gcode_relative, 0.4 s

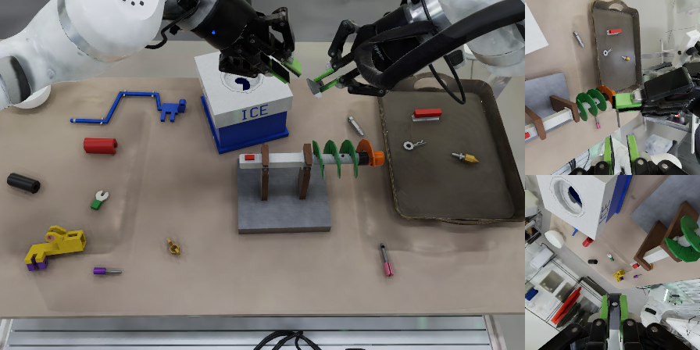R 488 -122 312, 0 71 -70, -71 -49 -50, 12. L 464 -56 362, 0 -70 -71, 0 -71 70, 16. Camera -13 -7 858, 51 -2 -86, -1 -100 2

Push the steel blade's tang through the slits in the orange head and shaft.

T1 G91 G1 X-0.6 Y-0.1 Z-0.7 A0.0 B0.0 C0.0 S0.2
T2 G91 G1 X-0.1 Y-5.6 Z-5.5 A0.0 B0.0 C0.0 S16.3
